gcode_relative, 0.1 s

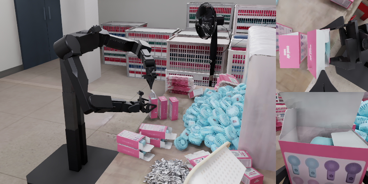R 453 90 110, 75 66 -2, 66 -75 -1, 78. L 432 116 216, 17 -29 -94, -85 -53 0, 0. Camera 978 -1671 866, -32 88 -34, 94 34 0

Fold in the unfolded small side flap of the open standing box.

T1 G91 G1 X0.0 Y0.0 Z0.0 A0.0 B0.0 C0.0 S75.7
T2 G91 G1 X-0.3 Y0.2 Z-5.1
